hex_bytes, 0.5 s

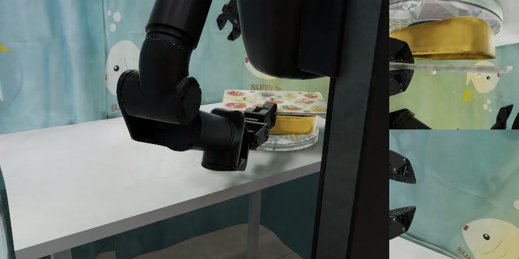R 108 192 1517, -20 57 80, 62 70 -35, 37. L 221 358 1130, 47 1 88, 0 -100 1, 7. Camera 465, 0 34 94, 100 0 0

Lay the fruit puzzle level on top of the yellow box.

8008008008008008009677FB75A82E7F17EB800FFF
